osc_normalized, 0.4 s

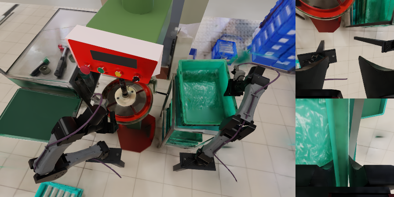R 372 -461 244, 48 12 -87, 5 -99 -11, 19. L 97 220 296, 54 -28 -79, -8 -96 28, 69. Camera -126 21 976, 51 2 -86, 6 -100 1

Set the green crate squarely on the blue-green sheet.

[0.016, -0.026, -0.007, 0.004, -0.004, 0.002, 1.00, 0.000, 0.000, 0.000, 0.000, 0.000, 0.000, -0.60]
